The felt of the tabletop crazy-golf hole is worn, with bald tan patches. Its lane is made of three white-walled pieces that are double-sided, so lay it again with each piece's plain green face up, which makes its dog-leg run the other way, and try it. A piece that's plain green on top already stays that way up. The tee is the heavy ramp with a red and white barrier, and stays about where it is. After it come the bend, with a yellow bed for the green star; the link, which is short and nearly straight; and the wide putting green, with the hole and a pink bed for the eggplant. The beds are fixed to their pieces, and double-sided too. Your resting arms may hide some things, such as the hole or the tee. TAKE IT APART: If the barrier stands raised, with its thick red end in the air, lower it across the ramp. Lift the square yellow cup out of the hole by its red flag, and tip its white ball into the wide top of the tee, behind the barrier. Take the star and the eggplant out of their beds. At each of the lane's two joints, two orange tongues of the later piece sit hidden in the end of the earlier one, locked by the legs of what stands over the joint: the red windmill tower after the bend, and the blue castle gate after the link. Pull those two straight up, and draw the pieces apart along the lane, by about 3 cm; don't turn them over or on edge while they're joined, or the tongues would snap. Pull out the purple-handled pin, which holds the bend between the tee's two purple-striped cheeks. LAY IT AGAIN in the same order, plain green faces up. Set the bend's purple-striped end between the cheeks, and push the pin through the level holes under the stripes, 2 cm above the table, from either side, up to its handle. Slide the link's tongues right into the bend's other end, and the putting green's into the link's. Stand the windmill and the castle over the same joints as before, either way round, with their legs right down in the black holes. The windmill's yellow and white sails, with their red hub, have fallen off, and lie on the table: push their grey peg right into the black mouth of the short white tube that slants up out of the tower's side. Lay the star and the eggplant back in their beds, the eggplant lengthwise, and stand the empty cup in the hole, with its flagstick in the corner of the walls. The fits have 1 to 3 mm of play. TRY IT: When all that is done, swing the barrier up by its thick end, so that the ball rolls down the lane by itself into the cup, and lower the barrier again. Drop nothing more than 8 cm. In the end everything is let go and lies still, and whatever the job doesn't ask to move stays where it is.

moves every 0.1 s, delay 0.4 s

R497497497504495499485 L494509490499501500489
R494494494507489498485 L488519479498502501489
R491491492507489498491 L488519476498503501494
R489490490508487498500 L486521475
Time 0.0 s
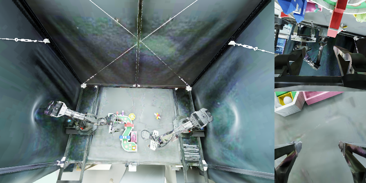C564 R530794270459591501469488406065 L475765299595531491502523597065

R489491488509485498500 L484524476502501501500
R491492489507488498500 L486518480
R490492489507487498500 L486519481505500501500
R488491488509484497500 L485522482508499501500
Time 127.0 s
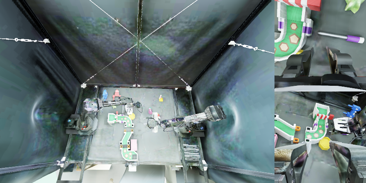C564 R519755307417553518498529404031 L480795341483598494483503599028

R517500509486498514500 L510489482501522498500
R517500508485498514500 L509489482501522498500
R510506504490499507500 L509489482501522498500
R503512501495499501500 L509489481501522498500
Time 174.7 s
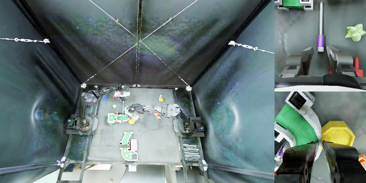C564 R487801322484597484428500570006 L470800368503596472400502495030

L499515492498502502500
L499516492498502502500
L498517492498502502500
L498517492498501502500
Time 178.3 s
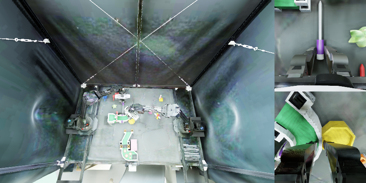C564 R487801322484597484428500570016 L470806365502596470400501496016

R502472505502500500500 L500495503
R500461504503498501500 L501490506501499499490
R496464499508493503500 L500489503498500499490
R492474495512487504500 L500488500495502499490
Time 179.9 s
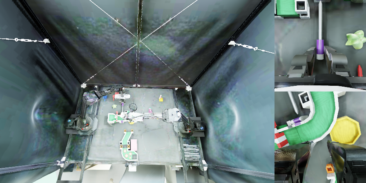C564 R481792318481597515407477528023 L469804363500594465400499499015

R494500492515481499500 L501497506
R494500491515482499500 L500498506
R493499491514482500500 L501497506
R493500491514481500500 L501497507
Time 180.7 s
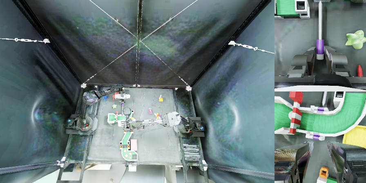C564 R474791313468588534406474479023 L469804363500594465400500499015

R492500491514481500500 L501497506
R493501491514482500500 L501497506
R493505491514482499500 L501497505
R493506490514481499500 L500498504
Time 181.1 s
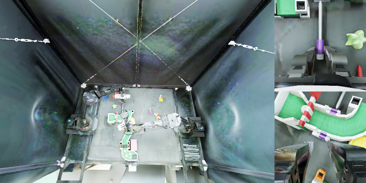C564 R471792311460583540413480455023 L469804363500594465400500499015

R492511491514481499500
R492514492512482499500
R495512494509487499500
R495508499506493500500
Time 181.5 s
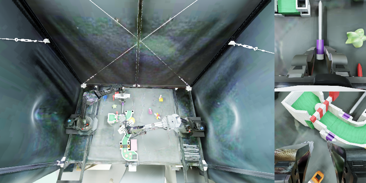C564 R468793308452577542425488435023 L469804364501594465400500498015

R495507501504496500500
R495506502503498500500
R494503504
R493501505
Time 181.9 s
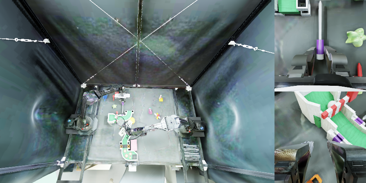C564 R465797307445572541438497422023 L469803365501594465400500498015

R492500505502499501500
R492499507
R493497507
R494495506
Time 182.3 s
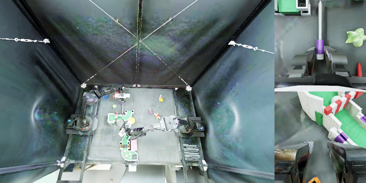C564 R465801306444572541440499420023 L469803365501594465400500498015

R496494504
R497493504
R497494504
R497494504
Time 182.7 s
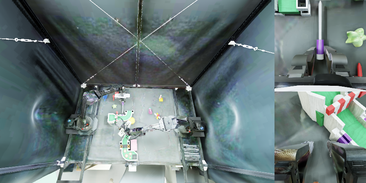C564 R463803307444572541441500419023 L469803365501594465400500498015

R497494504
R497493505
R497494504
R498494504
R499496502
R499496501
R499496501
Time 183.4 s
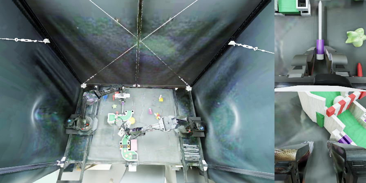C564 R463803308444572541441500419023 L469803365501594465400500498015

R499497501
R499497501
R499497501
R499497500
R499497500
R500497500
R500497500
R500498500
R500498501
R499498499
R499498499
R500498499
R500497500
R500497499
L500500497
L500501494
L500500491
R500498500 L500499489
R500498499 L500499488
L501498488
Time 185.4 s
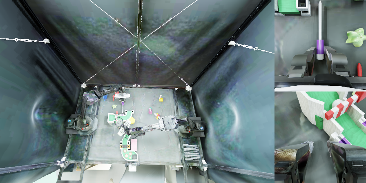C564 R462802308444571542441500420023 L469803365501594465400500498015

R500498500 L501498489
L500499488
R500498500 L501499487
L501498487
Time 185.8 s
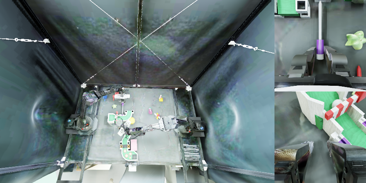C564 R462802308444571542441501420023 L469804363501594465400500497015

L501499487
L500499487
L500499487
L500499486
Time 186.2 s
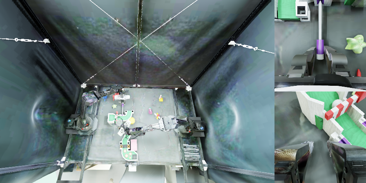C564 R462802308444571542441501420023 L469804360501594465400500497015

L501499486
L501499486
L500499487
L500499487
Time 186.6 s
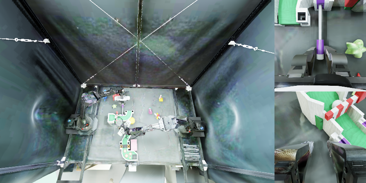C564 R462802308444571542441500420023 L469804358501594465400500497015

L501499486
L500500486499502500490
L500500486
L500500486
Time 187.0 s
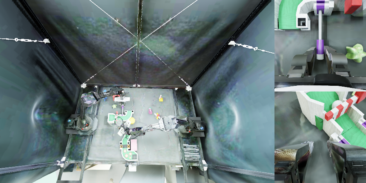C564 R462802308444571542441500420023 L469804355501594465400500497015

L500499486
L500499488
L499499488
L500499488
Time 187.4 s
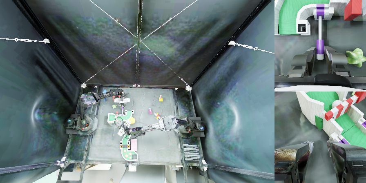C564 R462802308444571542441500420023 L469804352501594465400500498015

L500499487
L500499485
L499500485
L499500485
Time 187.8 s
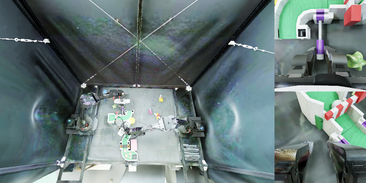C564 R462802308444571542441501420023 L469804350501594465400501498015

L499500486
L500500488
L500500488
L499500488
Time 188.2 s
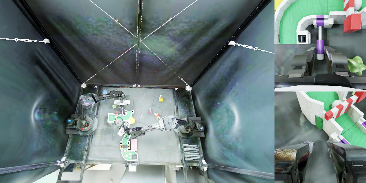C564 R462802308444571542441501420023 L469804347501594465400501498015

L499500486
L499500485
L499500485
L499501485
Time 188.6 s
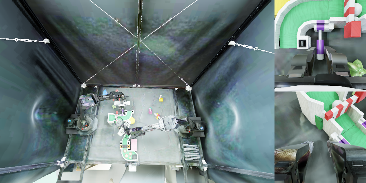C564 R462802308444571542441500420023 L470804344501594465400501498015

L500500487
L499500490
L499500492
L499500494
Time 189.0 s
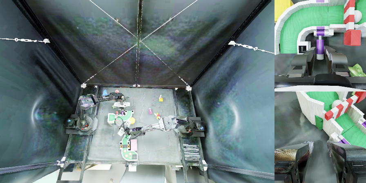C564 R462802308444571542441500420023 L470804341501594465400501498015

L499500494
L499500494
L499500494
L499501494
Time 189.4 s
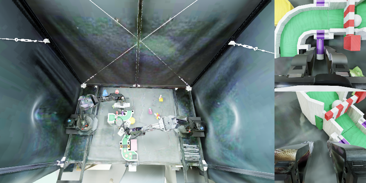C564 R462802308444571542441500420023 L470804340501594465400501498015

L499501496
L499501496
L500500496
L499501496
L500500496
L500500496
L500500496
L499501496
L499501496
L500500496
L500500496
L500500496
L500500496
L499501496
L500501496
L499500497
L499500497
L499501497
L500501497
L499501498
R503494497500499500483 L499500498500500500514
R506488494500499500483 L500500499500500500509
R511479493500500500492 L500500500500500500506
R515473491 L500501502
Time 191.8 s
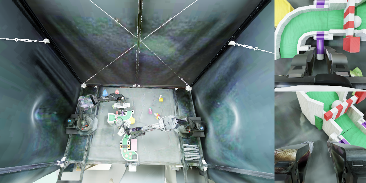C564 R462802308444571542441500420023 L470804339502594465400501499015

R533477490500505498500 L500489508
R548481491499510497500 L499479514
R559488494500514496500 L500464518502502498500
R563492496500514496500 L501456520503506497500
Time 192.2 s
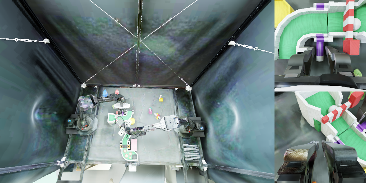C564 R464796308443571542440500420004 L470803338501594465400501499024

R565493497502514497500 L501466509504515496500
R566494499503514498500 L502480497505523495500
R566493499505514499500 L502492489505527495500
R566494499506514500500 L503496485505529494500
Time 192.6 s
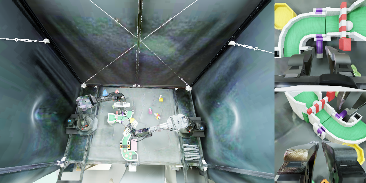C564 R480789306451572548430500428004 L470796339500594465400501502024

R566494500507513501500 L503497486505528494500
R566494501508513501500 L502499488505528494500
R563495502509512502500 L501500487505528495500
R561495502510511503500 L501500487505528495500
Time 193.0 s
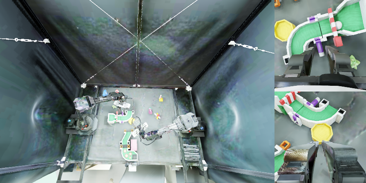C564 R503784305460571558418501443004 L469789336495595469405505529024

R553498502510509503500 L501500486504528496500
R545498503509507502500 L501500486504528496500
R527502503506504500500 L501501486504528496500
R513505502504502498500 L502500487504528496500
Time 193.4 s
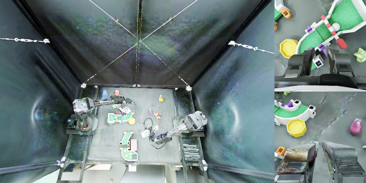C564 R524779305467565569410500457004 L470788330492597476421509561024

R506507502503501497500 L502500487503529496500
R505508502503500497500 L502501487503529496500
R504508502503500497500 L502501487503528497500
R503508501503500498500 L503501486504528497500
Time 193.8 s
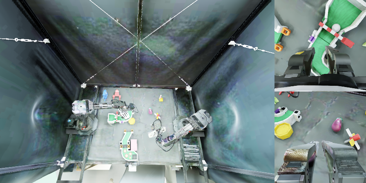C564 R537776305470559575407497464004 L471788323489598483448509585024

R503507500503500497500 L503501487503528497500
R503507500503500497500 L503500486503529497500
R503508500503500497500 L503500486503529497500
R502508500503500497500 L503501487503528497500
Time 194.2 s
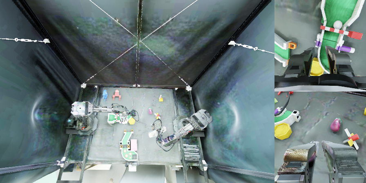C564 R537776305470559575406497465004 L471788317488599490482508598024

R503508500503500497500 L503501487503528498500
R502508500503500497500 L503501487503528498500
R502508500503499497500 L503501486503529498500
R503508500503500497500 L504501486503529498500
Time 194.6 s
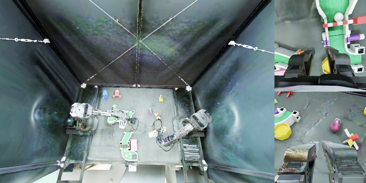C564 R538776305470559575406497465004 L471788310489599497519505598024

R502507499502499498500 L504501486503529498500
R502508500503500497500 L504501486503528499500
R502508500503500497500 L503501486504528499500
R502508501503500497500 L504501485504528499500
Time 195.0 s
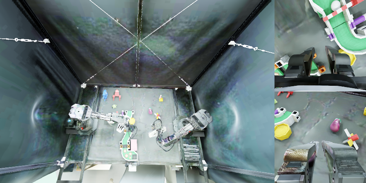C564 R538776305470559575406497465004 L472788304491599504552502585024

R502508501503500497500 L504501485503529499500
R502508500502500497500 L504502485503529500500
R502508500502500497500 L504502486504528500500
R502508501503500497500 L504502486504528500500
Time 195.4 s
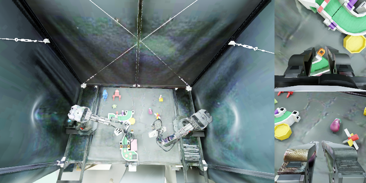C564 R538776305470559575406497465004 L472788297494599510579498561024

R502508500503500497500 L505503485504529500500
R502508500503499497500 L505503485504529500500
R502507500503500497500 L504504485505528500500
R502508501503500497500 L503506485505528501500
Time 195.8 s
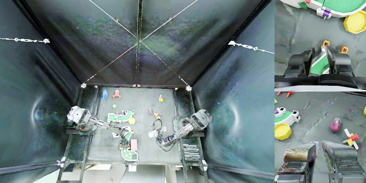C564 R538776305470559575406497465004 L473788291499599515596497529024

R502508500502500497500 L504507486505528501500
R502508500503499497500 L504508486505528501500
R502508500503500497500 L505517489505525502500
R502508500502500497500 L505524493505522502500
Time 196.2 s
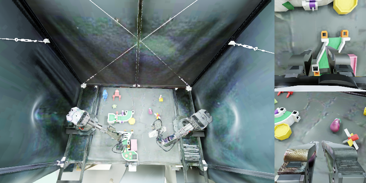C564 R538776305470559575406497465004 L474787284506598519600496493024

R502508500502500497500 L504520498504513501500
R502508501503500497500 L502513502502505501500
R502508501503500497500 L502508504
R502507500503500497500 L501507504
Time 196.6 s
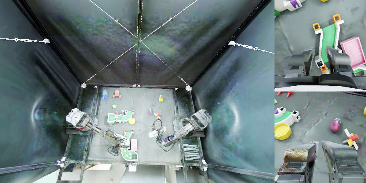C564 R538776305470559575406497465004 L475789278512597521592497461024

R501507500503499497500 L502507505
R502508500503499497500 L502507505
R501507500503499498500 L501507504
R502508500503500497500 L502506504
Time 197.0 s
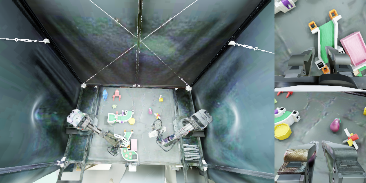C564 R538776305470559575406497465004 L475792277514597522589498454024

R502508500503500497500 L502506504
R503508500503500497500 L502506504
R502508500502500497500 L501506504
R502508500502500497500 L502506504
R502508500502500497500 L502506505
R502508500503499497500 L502506504
R502508501503500497500 L502506504
R502507500502499497500 L502506504
R502507500502499498500 L502506504
R502507500502500498500 L502506505
R502506500502500498500 L502506505
R502506500502500498500 L502506504
R502506500503500498500 L502506505
R502506500503500498500 L501506504
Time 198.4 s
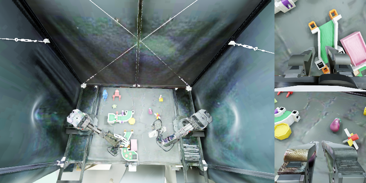C564 R538777305470559575406498465004 L475792277514597522589498454024

R502506500503500498500 L502506505
R501506500502499497500 L502506504
R501506500502499498500 L502506504
R501506500502500498500 L503508507501500501509
R502506500502499497500 L503510509502499502509
R501506500502499497500 L505511511502499502506
R501506501502500498500 L505512511502498502500
R502506501502500498500 L505512511
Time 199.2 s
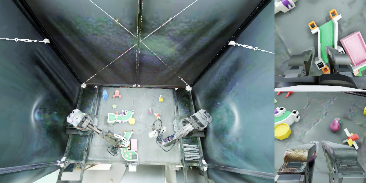C564 R538777305470559575406497465004 L475792277514597522589498454025

R502506501502500498500 L505512510
R502506501503500498500 L505514510
R502506501502500498500 L504515510
R502506501502500498500 L503513510
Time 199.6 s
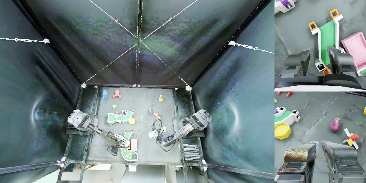C564 R538777305470559575406498465004 L475794278513597522589499454032

R502506500502500498500 L503512510
R502507500502500497500 L503513510
R501506500502500498500 L504514510
R502506500502500497500 L503515510
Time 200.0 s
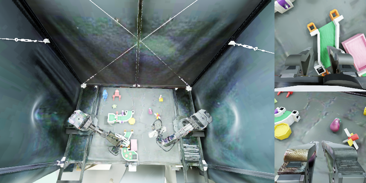C564 R538777305470559575406497465004 L476796279513597522589499454032

R501506500502499497500 L502512509
R501506501503500498500 L502509509
R501506501502500498500 L502508509
R501506500502500498500 L502507508
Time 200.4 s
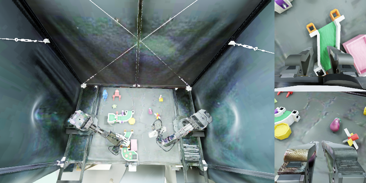C564 R538777305470559575406498465004 L476799279513597522589499454032

R501506501502499498500 L502507509
R501506501502500498500 L502507508
R502506501502500498500 L502506508
R502506501503500498500 L501504507
R502506501503500498500 L501504505
R501505501502500498500 L501504505
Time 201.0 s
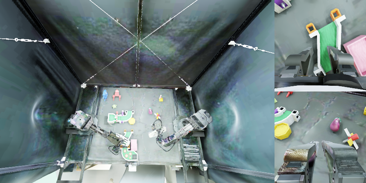C564 R538777305470559575406498465004 L476800280513597523589499454032

R502506501502500497500 L501504505
R502507500502500497500 L501504505
R502506501502500497500 L502504504
R501506501503500498500 L501503504
R501506501503499498500 L501501502
R501506500502499497500
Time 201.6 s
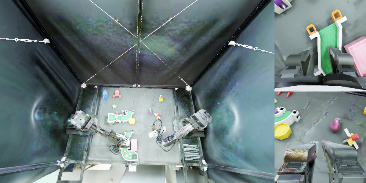C564 R538777305470559575406497465004 L477801281512597523589500454032

R502506501502500497500
R502506501502500498500
R502506501502500498500
R502506501502500498500
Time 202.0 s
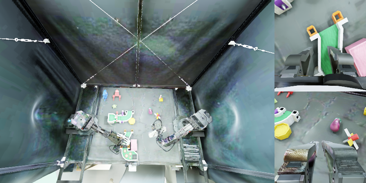C564 R538777305470558575406497465004 L477801281512597523589500455032

R502506501502500497500
R502506501502500497500
R502506501502500498500 L500500500
R502506501502500498500
R502506501502500498500
R502506501502500498500
R502506501502500498500 L500499500500500500468
R501505500502500498500 L500499500500500500468
R502506501502500498500 L500499499500500500481
R502505501502500498500 L499499498500500500495
R502505501 L499499498500500500495
R502505501502500498500 L499499498500500500495
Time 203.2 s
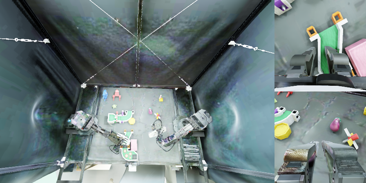C564 R538777305470559575406498465004 L477801282512596524589500455013

R501505501 L500489497
R501505501 L500479497
R502505501 L502463500498496499495
R501504501 L505449503497493497495
R501504500 L508452510496485496495
R501504500 L509460516495479495495
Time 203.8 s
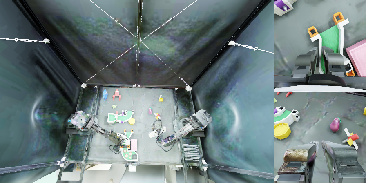C564 R538777305471559576406498465004 L476801282510596525590502456006

R502504501 L508472518495475496495
R502504501 L509478519496474496495
R501505501 L508482518496474496495
R501504500 L508485518496474496495
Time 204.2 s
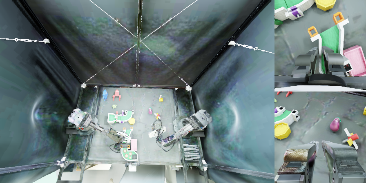C564 R538777305471559576406498465004 L477789286507597525595501468006

R501504500 L509487519496474496495
R501504500 L509488519497475497495
R501504500 L509491520497475497495
R501504500 L509492519497475497495
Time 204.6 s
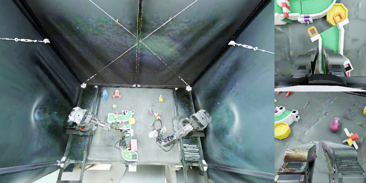C564 R538777305471558576406498465004 L479784294502597523600498501006

R501503500 L509492519497474498495
R501503500 L510493519497474498495
R501503500 L510493519497474498495
R501502500 L510493519498475497495
